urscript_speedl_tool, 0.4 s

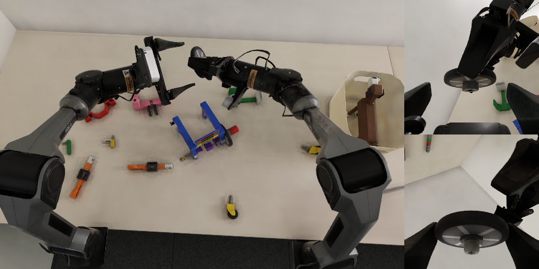R -2 611 439, -89 18 42, -40 -73 -55, 79. L -42 600 422, 90 19 40, 26 51 -82, 94. Camera 878, 0 93 37, 100 0 0

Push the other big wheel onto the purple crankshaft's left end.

speedl(in_tool([0.000, 0.000, 0.000, 0.00, 0.00, 0.00]), a=5) # right
rq_move(152) # right
speedl(in_tool([-0.004, -0.001, 0.024, 0.01, 0.02, -0.03]), a=5) # left
rq_move(0) # left
